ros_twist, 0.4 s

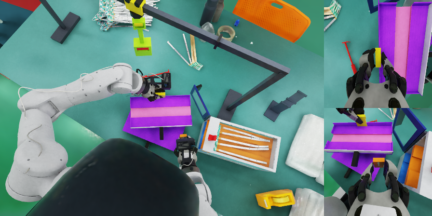R 303 -54 142, 68 53 -50, 60 -80 -3, 29. L 428 144 130, 31 -48 -82, -84 -55 0, 15. Camera 198 -7 982, 20 12 -97, 52 -85 0

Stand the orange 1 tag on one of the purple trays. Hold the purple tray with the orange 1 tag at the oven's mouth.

right_twist: {linear: {x: 0.032, y: 0.046, z: 0.019}, angular: {x: 0.07, y: -0.18, z: -0.06}}
right_gripper: {position: 0.000}
left_twist: {linear: {x: -0.001, y: 0.000, z: -0.001}, angular: {x: 0.00, y: 0.00, z: 0.00}}
left_gripper: {position: 0.000}
